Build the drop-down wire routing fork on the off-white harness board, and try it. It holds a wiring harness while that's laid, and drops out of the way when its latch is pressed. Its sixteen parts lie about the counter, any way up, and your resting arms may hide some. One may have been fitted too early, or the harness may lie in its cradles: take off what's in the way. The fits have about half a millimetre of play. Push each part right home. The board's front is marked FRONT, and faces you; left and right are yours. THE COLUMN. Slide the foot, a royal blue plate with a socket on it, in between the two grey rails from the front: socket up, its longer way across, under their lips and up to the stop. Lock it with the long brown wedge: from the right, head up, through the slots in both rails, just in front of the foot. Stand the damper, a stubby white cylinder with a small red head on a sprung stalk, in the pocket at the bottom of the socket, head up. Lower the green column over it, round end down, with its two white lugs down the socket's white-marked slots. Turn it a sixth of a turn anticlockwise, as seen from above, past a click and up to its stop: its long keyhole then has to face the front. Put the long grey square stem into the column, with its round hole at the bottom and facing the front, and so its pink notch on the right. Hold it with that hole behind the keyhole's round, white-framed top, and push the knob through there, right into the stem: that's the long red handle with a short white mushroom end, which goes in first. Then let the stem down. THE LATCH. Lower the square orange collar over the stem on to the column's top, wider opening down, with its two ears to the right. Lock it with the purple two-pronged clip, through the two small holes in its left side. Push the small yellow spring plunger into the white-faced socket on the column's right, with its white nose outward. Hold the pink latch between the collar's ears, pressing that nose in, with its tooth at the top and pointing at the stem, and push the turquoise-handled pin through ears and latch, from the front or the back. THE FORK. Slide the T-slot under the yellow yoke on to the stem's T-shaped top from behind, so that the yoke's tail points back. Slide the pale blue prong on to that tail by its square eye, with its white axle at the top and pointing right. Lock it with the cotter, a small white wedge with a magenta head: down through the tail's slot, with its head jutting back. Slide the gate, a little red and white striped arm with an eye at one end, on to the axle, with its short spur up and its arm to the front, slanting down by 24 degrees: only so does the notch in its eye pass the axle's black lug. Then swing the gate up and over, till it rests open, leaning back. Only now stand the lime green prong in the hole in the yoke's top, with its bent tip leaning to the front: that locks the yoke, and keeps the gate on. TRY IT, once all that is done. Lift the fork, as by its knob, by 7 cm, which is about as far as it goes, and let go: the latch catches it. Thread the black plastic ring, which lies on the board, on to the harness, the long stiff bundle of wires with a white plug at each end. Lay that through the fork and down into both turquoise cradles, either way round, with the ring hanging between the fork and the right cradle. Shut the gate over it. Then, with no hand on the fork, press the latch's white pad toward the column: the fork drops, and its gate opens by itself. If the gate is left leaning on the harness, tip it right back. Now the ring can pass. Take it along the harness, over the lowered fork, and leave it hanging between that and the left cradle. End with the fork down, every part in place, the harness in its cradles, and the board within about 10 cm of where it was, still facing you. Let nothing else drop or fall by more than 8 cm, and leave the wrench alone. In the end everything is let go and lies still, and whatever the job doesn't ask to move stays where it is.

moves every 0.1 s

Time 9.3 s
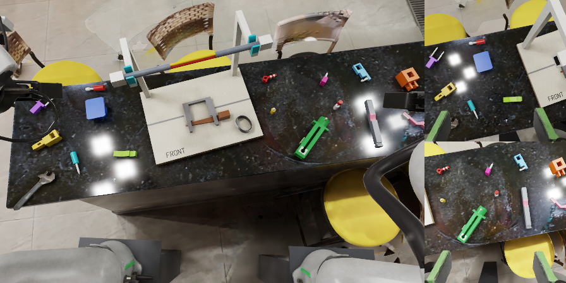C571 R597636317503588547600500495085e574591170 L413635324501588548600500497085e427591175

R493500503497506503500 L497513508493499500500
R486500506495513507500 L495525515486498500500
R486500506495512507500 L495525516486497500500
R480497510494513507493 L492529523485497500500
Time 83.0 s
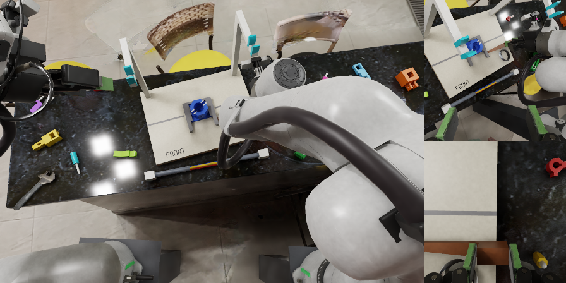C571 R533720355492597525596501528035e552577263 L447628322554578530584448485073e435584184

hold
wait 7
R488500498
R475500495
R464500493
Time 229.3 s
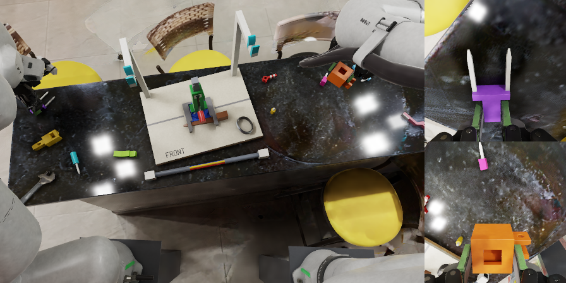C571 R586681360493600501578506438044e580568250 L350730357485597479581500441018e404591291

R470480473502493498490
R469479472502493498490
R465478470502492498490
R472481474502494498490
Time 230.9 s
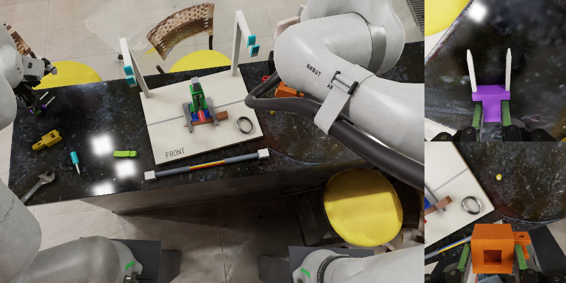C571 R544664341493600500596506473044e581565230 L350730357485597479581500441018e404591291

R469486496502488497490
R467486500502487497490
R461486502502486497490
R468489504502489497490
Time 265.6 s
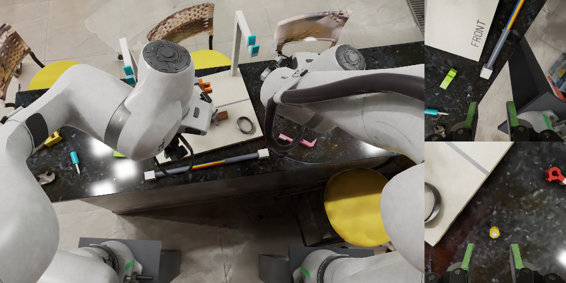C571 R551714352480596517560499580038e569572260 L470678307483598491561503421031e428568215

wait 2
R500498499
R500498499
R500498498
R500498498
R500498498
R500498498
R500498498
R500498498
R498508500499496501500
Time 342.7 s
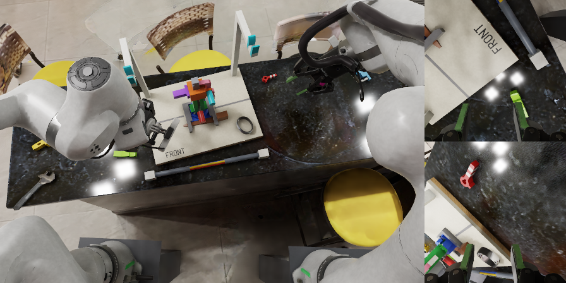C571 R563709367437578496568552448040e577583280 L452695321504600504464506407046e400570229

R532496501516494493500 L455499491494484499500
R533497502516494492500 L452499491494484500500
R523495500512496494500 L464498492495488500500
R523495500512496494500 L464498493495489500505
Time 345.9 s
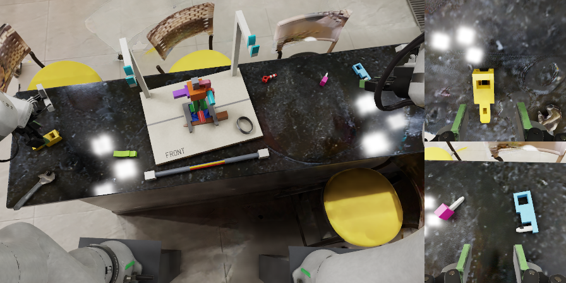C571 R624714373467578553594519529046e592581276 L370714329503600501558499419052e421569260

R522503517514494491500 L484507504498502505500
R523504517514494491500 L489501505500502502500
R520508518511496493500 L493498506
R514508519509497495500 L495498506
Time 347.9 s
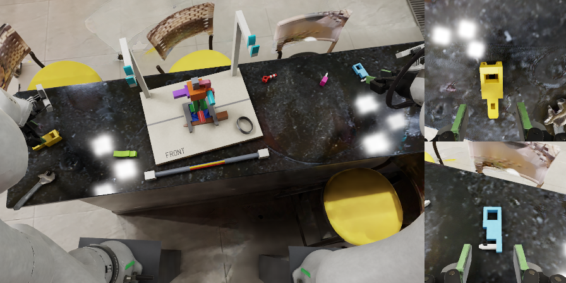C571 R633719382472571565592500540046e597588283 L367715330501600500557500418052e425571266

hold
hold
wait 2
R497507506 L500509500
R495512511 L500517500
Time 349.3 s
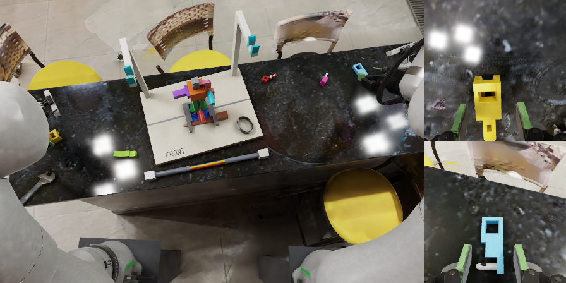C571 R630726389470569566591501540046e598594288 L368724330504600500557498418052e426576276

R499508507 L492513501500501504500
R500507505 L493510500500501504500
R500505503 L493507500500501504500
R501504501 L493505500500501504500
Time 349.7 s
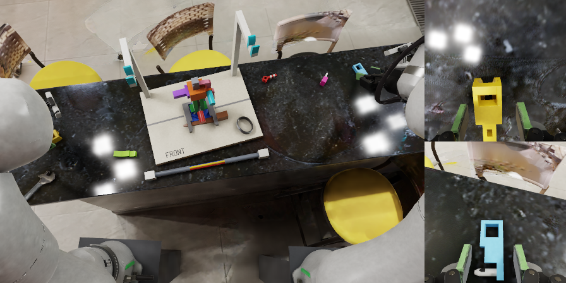C571 R630727390470569566591501541046e598596289 L368726330504600500557498418052e426577278

R501503501 L493504501500500504500
R501502500 L493504501500500504500
R501502500 L494504500500500504500
R501502500 L495504500500500503500
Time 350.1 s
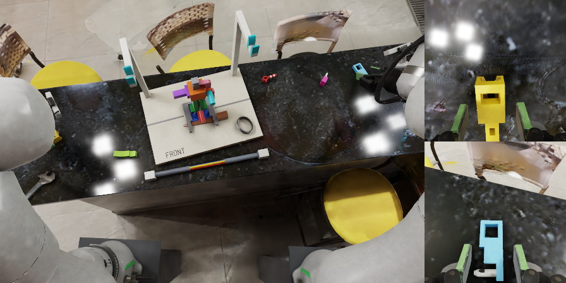C571 R630727390471570565591501540046e598596290 L367727330502600500557499418052e427578279

L497503499
L498501499
hold
R502500499
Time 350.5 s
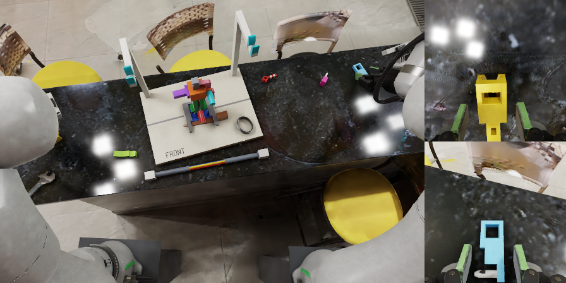C571 R629728390472571565591500540046e597596290 L366727330500600500557500418052e427578280

R502500499
hold
hold
hold
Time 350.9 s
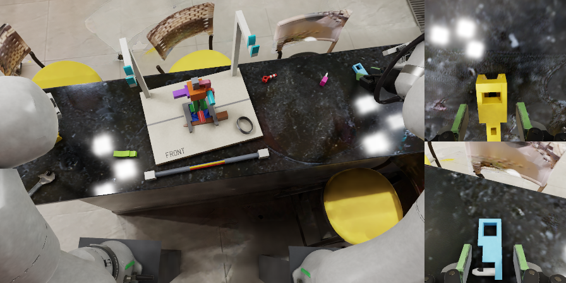C571 R630728390472571565592499540046e597596290 L366727330500600500557500418052e427578280

hold
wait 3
R500501500 L501499500500500500460
L501499500500500500460
L501499500500500500460
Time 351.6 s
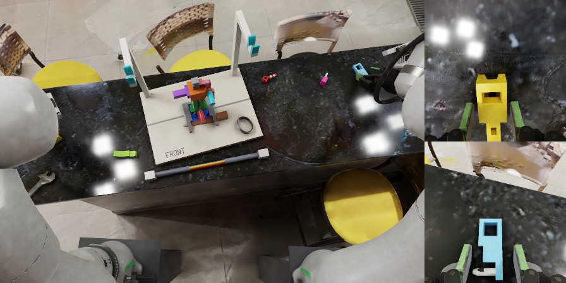C571 R630728390472571565592500540046e597596290 L366727330500600500557500418035e427578280

L501499500500500500461
R499500501500500501460 L501499500500500500469
R500500501500500501460 L501499500500500500469
R500500501500500501460 L501499500500500500469
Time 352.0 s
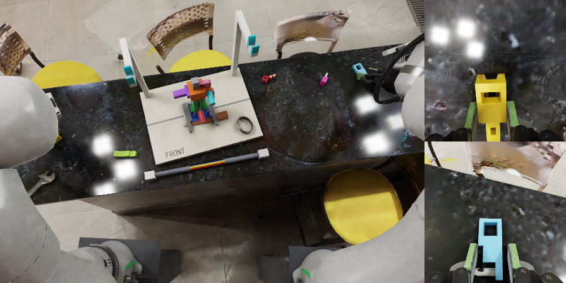C571 R630728390472571565592500540028e597596290 L366727330500600500557500418030e427578279

R499500500500500501467
R499500500500500501477
R499500500500500501479
R499500500500499500479
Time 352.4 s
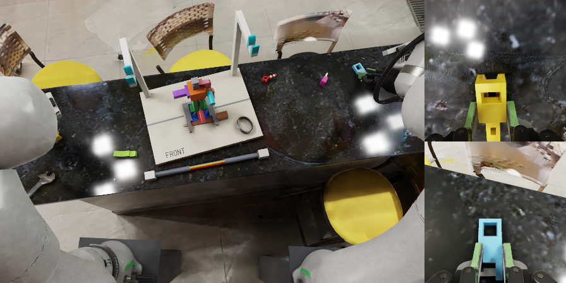C571 R630728390472571565592500540021e597596290 L366727330500600500556500417030e427578279

R500500500500499500479
hold
hold
hold
hold
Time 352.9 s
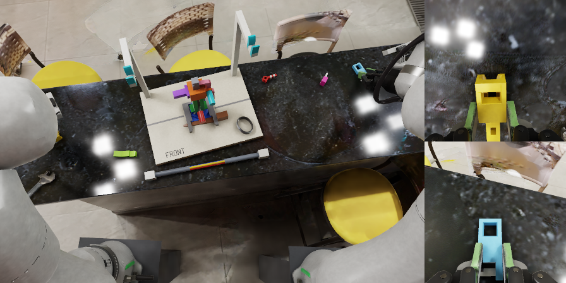C571 R630728390471570565592500540021e597596290 L366727330500600500557500417030e427578279

hold
hold
hold
hold
hold
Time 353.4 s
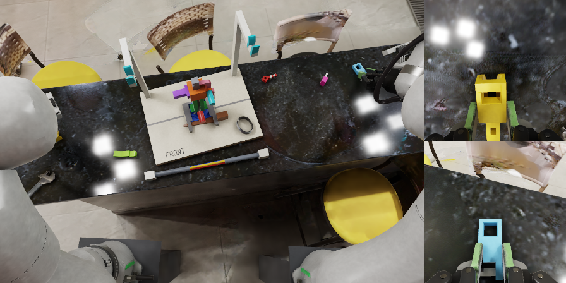C571 R630728390471571565591500540021e597596290 L366727330500600500557500418030e427578279

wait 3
L502484501
L504468502
L514450507501503499490
L525441511502505497490
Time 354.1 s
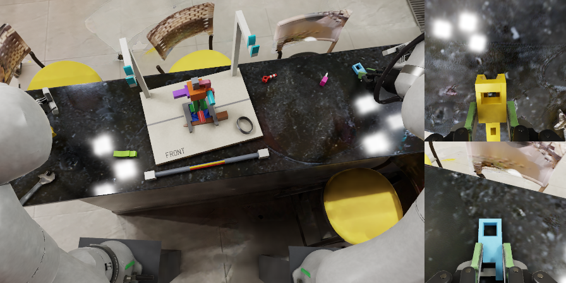C571 R630728390471571565591500541021e597596290 L365718331495600498554501416030e427574271

L527454508502504495490
L533459509502505493490
L527469505501505494490
L530458511501509496490
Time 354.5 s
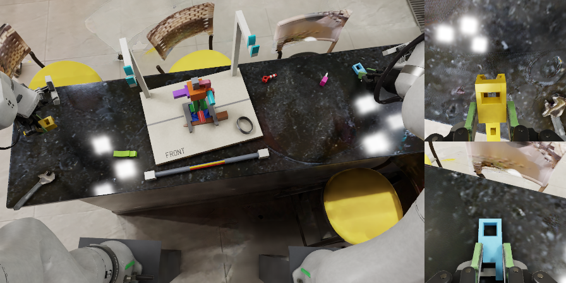C571 R630728390471571565591500541021e597596290 L373707334495600498548501412030e416568252

L534446517502511497490
L537434523502513498490
L536427526502514499490
L533425525501514500490
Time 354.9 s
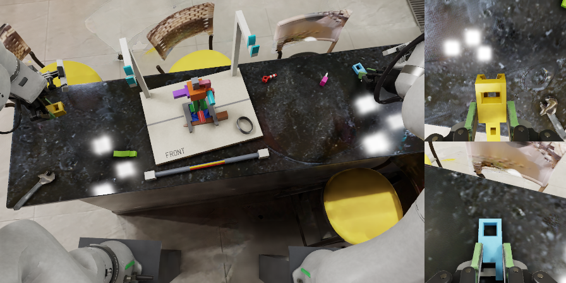C571 R630728390471571565591500540021e597596290 L386691340497600501534502406030e403568237

L533428523500515502490
L533431522499516503490
L536435522498518504490
L539437524497520504490e512496508
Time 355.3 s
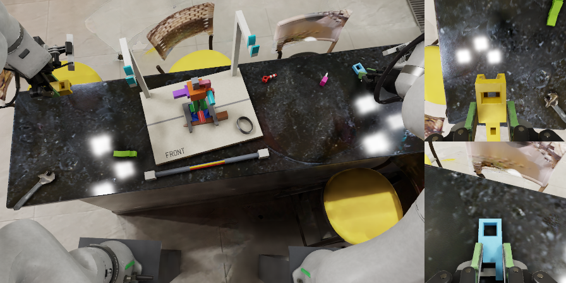C571 R630728390471571565591500540021e597596290 L398672347496600503519504402030e400569232

L543441526496523504490e518494516
L546443527496524503490
L549449528495526503490
L551454529495527503490
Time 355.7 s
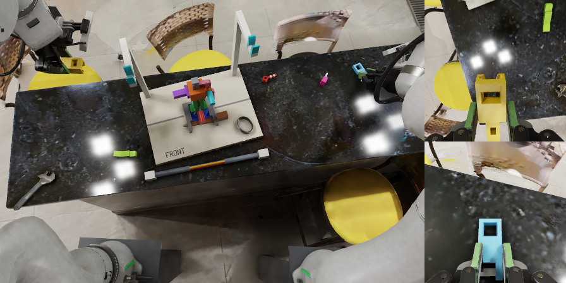C571 R630728390471571565591500540021e597596290 L413656355495600504495504400030e402569235

L548462528494526503490
L544469526494524503490
L537476523495521503490
L537481523495521503490
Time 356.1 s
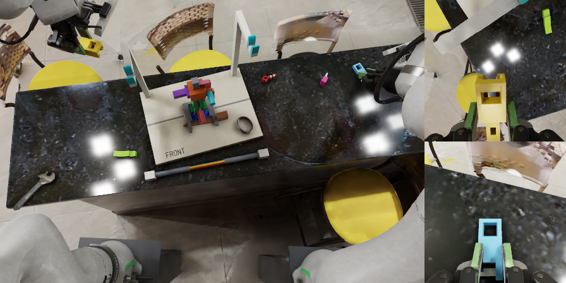C571 R630728390471571565591500540021e597596290 L426648362495600504473503404030e408567241

L539483522495523502490
L531487518495518502490
L533490519495520502490
L537493520495522502490
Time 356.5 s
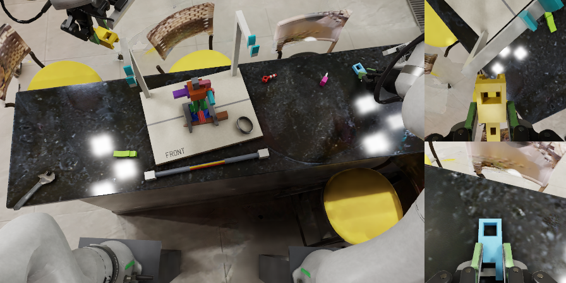C571 R630728390471571565591500540021e597596290 L436645366496600503455501411030e415567247

L530495516496518502490
L534499517496519502490
L538503518496522501490
L530502515496518501490
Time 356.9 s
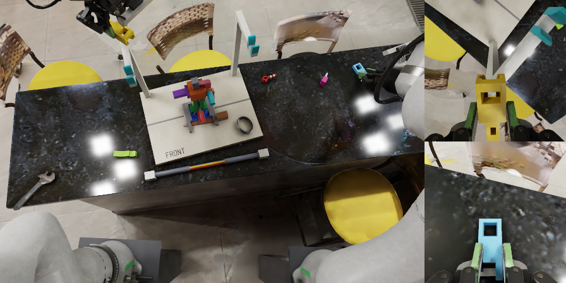C571 R630728390471571565591500540021e597596290 L446645370496600503439500420030e422567251

L532507516496519501490
L536512517497521501490
L540519517497523500490
L543525518498524500490
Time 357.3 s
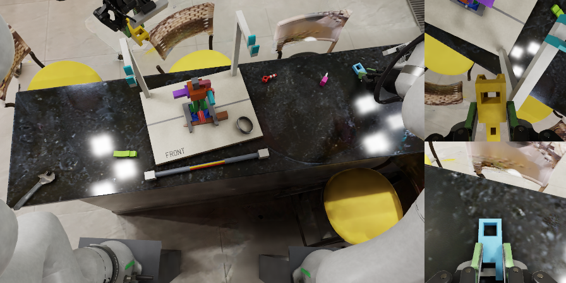C571 R630728390471571565591500540021e597596290 L455649372498600501426499433030e430568255

L538524518499521500490
L538528517499521500490
L539530516499521500490
L538531515499520499490
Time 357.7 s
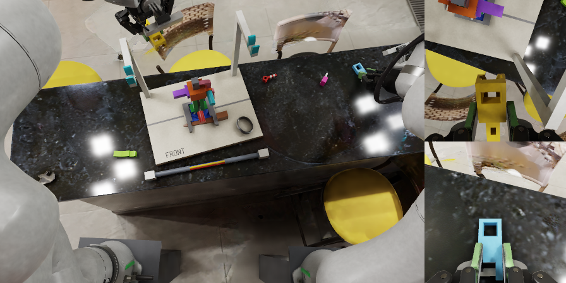C571 R630728390471571565591500540021e597596290 L464656374499600500414499448030e438570259

L539534512499521499490
L539536510500522499490
L533531508500520499490
L531531503499516499490
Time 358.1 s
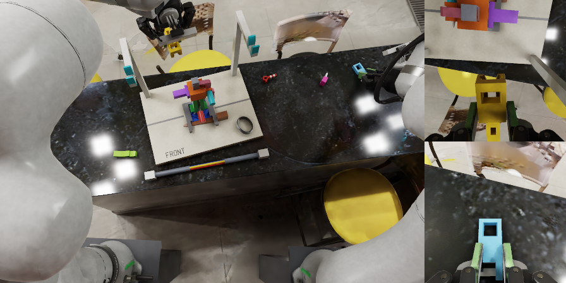C571 R630728390471571565591500540021e597596290 L474665375499600500407499465030e444572262

L528531498499513498490e511507511
L522525498499510498490e506505509
L519522494499507498490
L514519491500505499490
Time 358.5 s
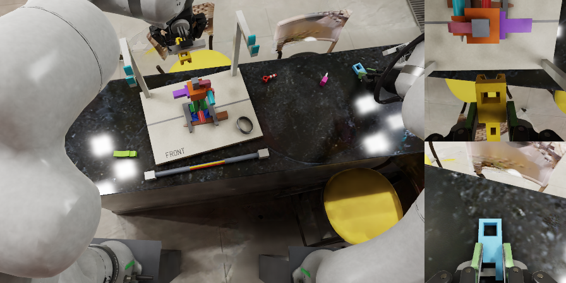C571 R630728390471571565591500540021e597596290 L480670373500600500404500471030e446572263

L513517489500504499490
L512515488500504499490
L509510490500503499490
L508507490
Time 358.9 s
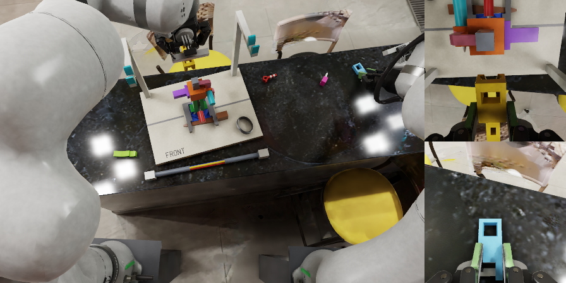C571 R630728390471571565591500540021e597596290 L482674371500600500404500473030e446572262

L507505490
L507504488
L508504487
L508504487
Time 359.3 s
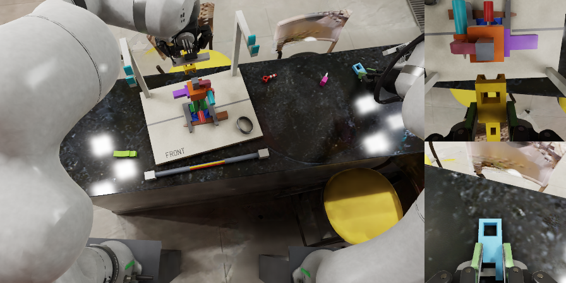C571 R630728390471571565591500540021e597596290 L483674369500600500404500474030e444571261

L508504489
L506504492
L505504495
L505504497
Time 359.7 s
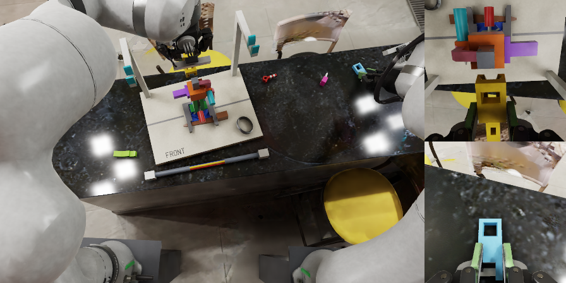C571 R630728390471571565591500540021e597596290 L483674367501600500404501474030e443571260

L505504498
L505504498
L504503498
L502502499
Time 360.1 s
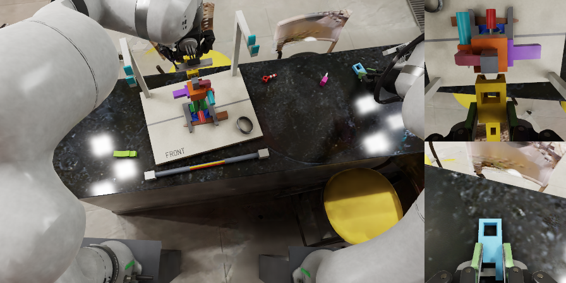C571 R630728390471571565591500540021e597596290 L485675366501600500403501474030e443571260

hold
hold
L498500502
hold
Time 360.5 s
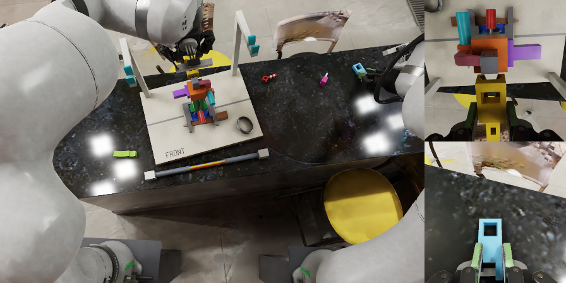C571 R630728390471571565591500540021e597596290 L484675366501600500403501474030e443571260

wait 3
L501500499
L501500499
L501500498
L501500497
L501500496
L501500495
L501500494
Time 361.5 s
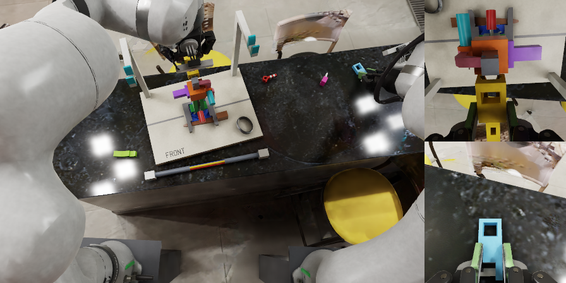C571 R630728390471571565591500540021e597596290 L485675366500600500403500475030e443571260

L501500494
L501499493
L502499492
L502499493
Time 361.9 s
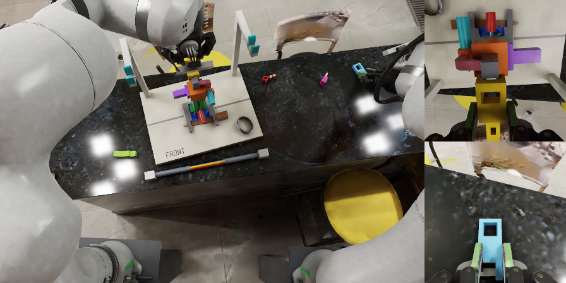C571 R630728390471571565591500540021e597596290 L485675365500600500403500475030e443570259

L501500494
L501500495
L501500496
L501500497
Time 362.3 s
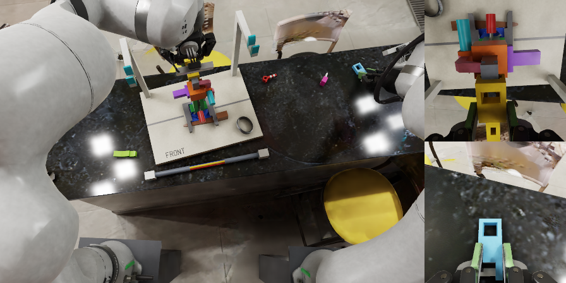C571 R630728390471571565591500540021e597596290 L485675364501600500403501475030e442570259

L501500497
L501500497
L500500498
hold
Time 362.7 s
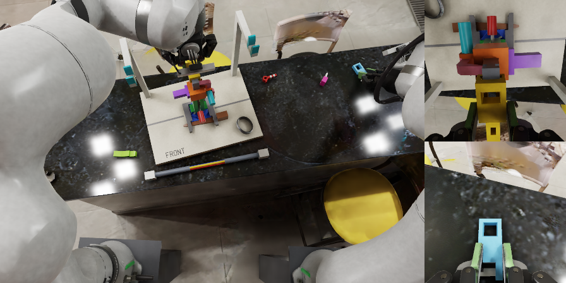C571 R630728390471571565591500540021e597596290 L486675363501600500403501475030e442570258

hold
hold
hold
hold
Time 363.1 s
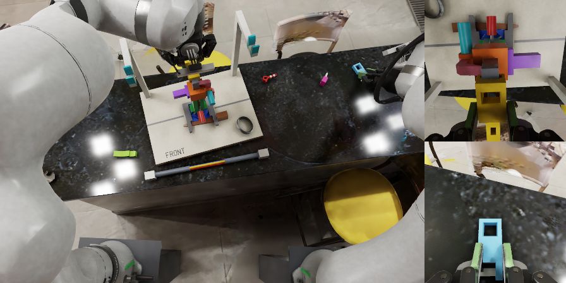C571 R630728390471571565591500540021e597596290 L485675363501600500403501474030e441570258

hold
L502500493
L504500488
L504500487
L503500486
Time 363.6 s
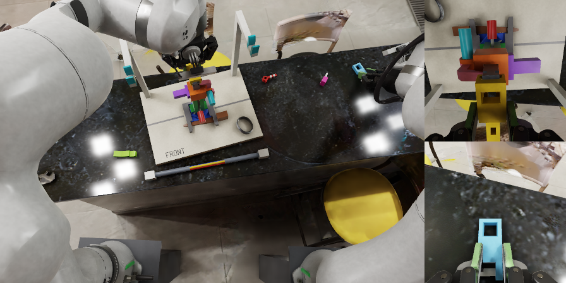C571 R630728390471571565591500540021e597596290 L486675361500600500403500474030e440569257

L503500486500499500490
L503500487
L503500488
L503500489
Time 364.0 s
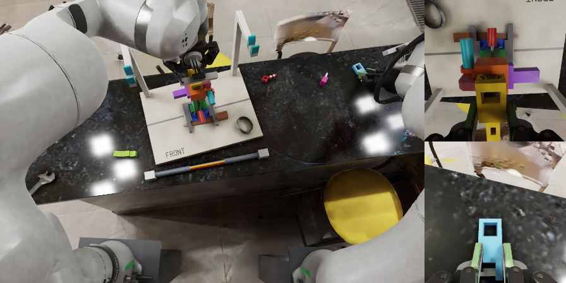C571 R630728390471571565591500540021e597596290 L487675358500600500404500474030e438569256

L502500490
L503500489
L502500491
L502500494
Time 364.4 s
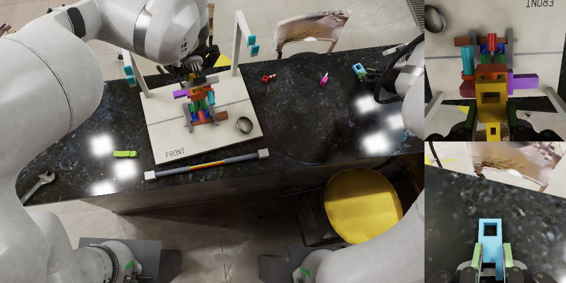C571 R630728390471571565591500540021e597596290 L487675355500600500404500474030e437568254

L501500496
L501500498
hold
hold
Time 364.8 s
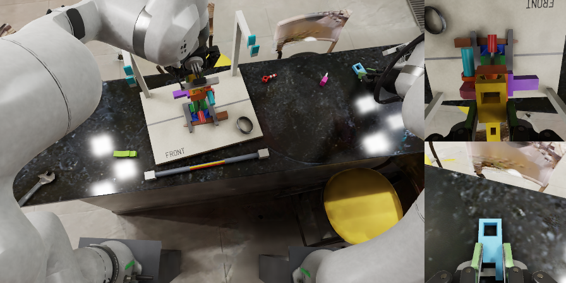C571 R630728390471571565591500540021e597596290 L488675355500600500404500474030e436568254

hold
hold
hold
hold
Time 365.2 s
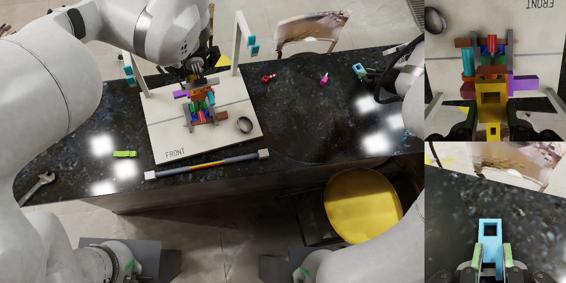C571 R630728390471571565591500540021e597596290 L488675355500600500404500474030e436568254

R498485500 L500500499500500500514
R496470500 L500500499500500500512
R496467500 L500500500500500500512
R491457502501500499490 L500500500500500500506
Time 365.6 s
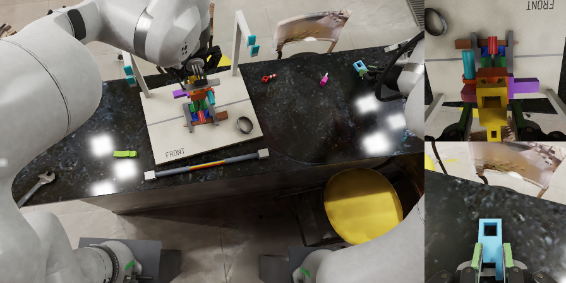C571 R629723391470571564591500542021e596593288 L488675354500600500404500474043e436568254

R485453502502498497490 L499500502
R480450502502497496490 L499500502
R483461501501497497490 L499500502
R477456501502492493490 L499486502
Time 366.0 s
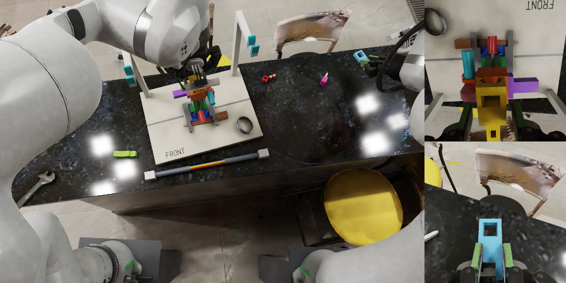C571 R624711392470571564589496546021e593587282 L488675354500600500404500474043e436568254

R471450502504488489490 L499472501
R464442505505484485490 L498459503497498499500
R457435506507481483490 L495450503494495498500
R458440505507482484490 L494458505491492497500
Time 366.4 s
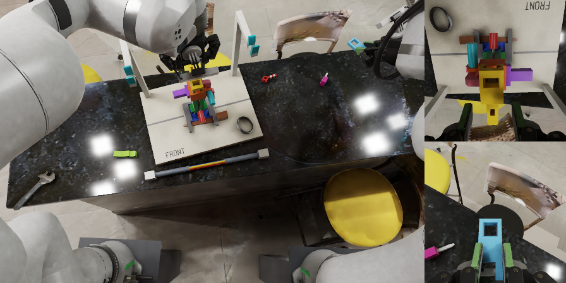C571 R613696395469572562579483559021e588580275 L487665355502600499404502471043e433567253

R463447502507484486490 L494469505489490496500
R468455500506485487490 L496479506487489495500
R480470498504490491490 L499489505490492497500
R480472499504490491490 L500492508489491497506
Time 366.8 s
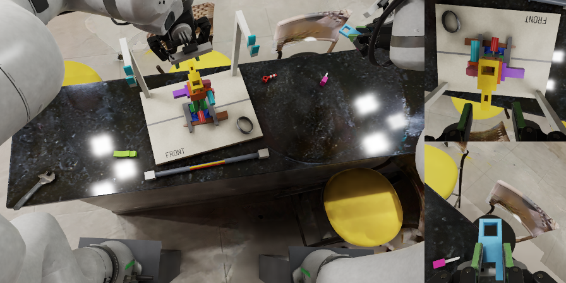C571 R603684396469572561567471568021e584575268 L484658356509599491408505461043e433567253

R477471500505489490490 L501494509488490497506
R472468501505487489490 L500493511487489496505
R467465502506486488490 L498492513487487496505
R465464501507486488490 L497491514487487495505
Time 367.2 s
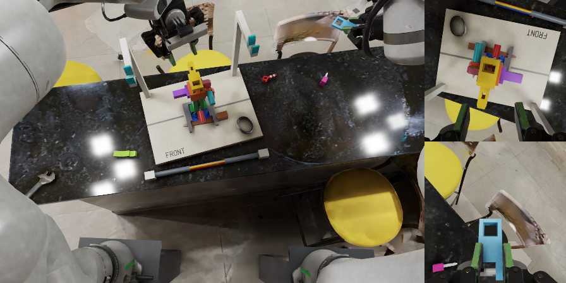C571 R595675398468573560554462575021e582573263 L482656357516597482414505449051e436569257

R467466500506486488490 L498491513488487495505
R466467499506486488490 L497491512488487495505
R466468499506486488490 L496490511488487495505
R468471499506487489490 L496490510488487495500
